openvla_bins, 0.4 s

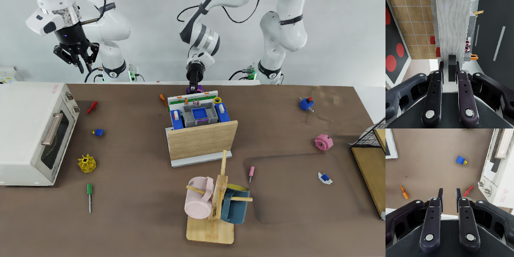R -353 -197 793, -2 58 81, -99 10 -10, 22. L -3 -133 976, -10 79 -61, 2 -61 -79, 20. Camera 884, 2 -58 -81

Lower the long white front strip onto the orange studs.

128 128 128 128 128 128 63 126 131 129 127 129 130 57
